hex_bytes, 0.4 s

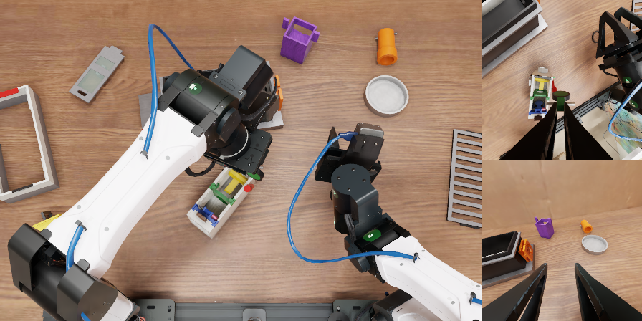R 201 759 299, 7 34 94, 99 11 -11, 40. L 21 691 226, 30 95 -1, 85 -28 -44, 11. Camera 895, 1 95 31, 100 -1 0

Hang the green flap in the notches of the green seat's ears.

86083D8388847A38D093A6A074388E98D881992FFF
